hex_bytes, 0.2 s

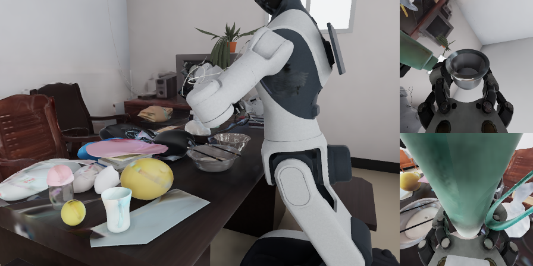R 53 291 1493, -97 6 -22, -22 1 98, 89. L -40 79 1374, -33 -6 94, -72 -63 -29, 71. Camera 493, 0 26 97, 100 0 0

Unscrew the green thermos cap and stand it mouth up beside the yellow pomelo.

7E08387357EA7F17F29908F88156FA82A8049B0BED
